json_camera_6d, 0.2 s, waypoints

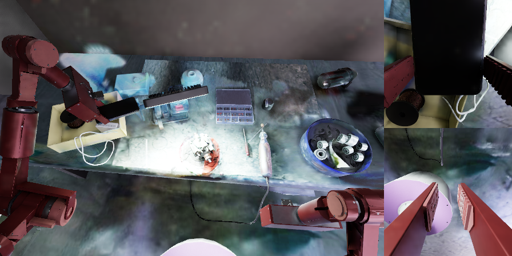R 276 297 571, 4 54 84, 100 3 -7, 22. L -328 -57 670, 19 40 90, 46 77 -44, 76. Base. Head 5 62. Camera 752, -5 -48 -88
{"right": {"position": [0.276, 0.297, 0.571], "rotation": [0.068, -0.839, 0.539, 0.997, 0.034, -0.073], "gripper": 0.022}, "left": {"position": [-0.328, -0.057, 0.670], "rotation": [0.870, -0.491, 0.040, 0.456, 0.771, -0.444], "gripper": 0.076}, "base": [0.000, 0.000, 0.000], "head": [0.079, 1.080]}

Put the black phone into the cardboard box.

{"right": {"position": [0.276, 0.296, 0.571], "rotation": [0.067, -0.841, 0.538, 0.997, 0.033, -0.072], "gripper": 0.021}, "left": {"position": [-0.404, -0.081, 0.692], "rotation": [0.891, -0.453, -0.021, 0.392, 0.792, -0.468], "gripper": 0.064}, "base": [0.000, 0.000, -0.001], "head": [0.078, 1.078]}
